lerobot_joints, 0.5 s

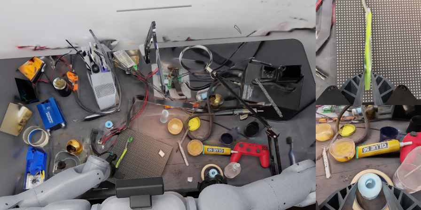R joints -31 -16 -64 -133 54 -46 -76, 170 -280 75, 71 -13 -69, -18 -98 0, 35. L joints 79 -28 -29 -128 -90 47 51, 224 143 40, 20 -13 -97, -49 -87 2, 9. Camera -28 -36 1335, 39 -3 -92, -8 -100 0
{"right_j1.pos": -31.5, "right_j2.pos": -15.9, "right_j3.pos": -64.2, "right_j4.pos": -132.5, "right_j5.pos": 54.4, "right_j6.pos": -46.0, "right_j7.pos": -75.8, "right_grip.pos": 45, "left_j1.pos": 78.5, "left_j2.pos": -28.3, "left_j3.pos": -28.7, "left_j4.pos": -128.3, "left_j5.pos": -89.5, "left_j6.pos": 46.6, "left_j7.pos": 51.2, "left_grip.pos": 12}

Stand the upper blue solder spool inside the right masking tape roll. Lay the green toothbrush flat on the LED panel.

{"right_j1.pos": -39.5, "right_j2.pos": -14.9, "right_j3.pos": -58.3, "right_j4.pos": -132.0, "right_j5.pos": 51.5, "right_j6.pos": -46.4, "right_j7.pos": -77.6, "right_grip.pos": 0, "left_j1.pos": 76.4, "left_j2.pos": -28.2, "left_j3.pos": -25.8, "left_j4.pos": -127.3, "left_j5.pos": -89.0, "left_j6.pos": 45.5, "left_j7.pos": 50.5, "left_grip.pos": 0}
